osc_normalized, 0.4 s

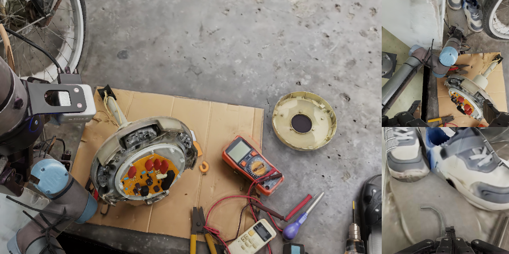R 448 601 15, 15 68 -72, 98 -21 0, 0. L 410 281 533, 2 9 -100, 98 18 4, 88. Camera 338 9 1035, 36 16 -92, 40 -92 0

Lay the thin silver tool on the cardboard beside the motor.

[-0.024, -0.001, 0.000, -0.037, 0.011, 0.051, 0.99, 0.000, 0.000, 0.000, 0.000, 0.000, 0.000, -0.99]
